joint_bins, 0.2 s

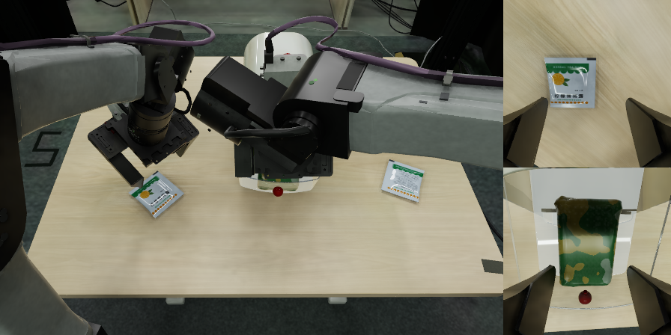R joints 63 119 105 -56 40 56, 283 55 139, 69 -7 -72, -2 -100 7, 77. L joints -14 98 66 -46 -22 -60, 327 265 67, 28 33 -90, 74 -67 -1, 87. Camera -42 107 567, 59 -1 -81, -1 -100 1

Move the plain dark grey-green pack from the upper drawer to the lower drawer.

128 130 124 134 127 128 223 128 128 128 128 128 128 255
